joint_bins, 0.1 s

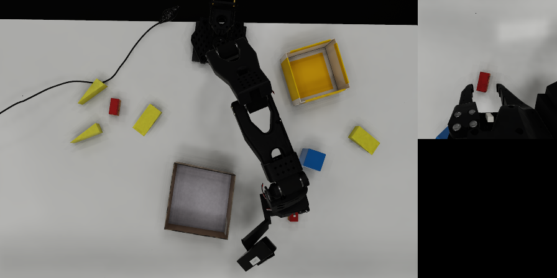R joints -29 44 -38 58 80, 289 167 43, 40 22 -89, 31 -95 -10, 33. Camera 184 -2 738, -2 0 -100, -11 99 1

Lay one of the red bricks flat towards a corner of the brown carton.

127 138 116 132 128 70
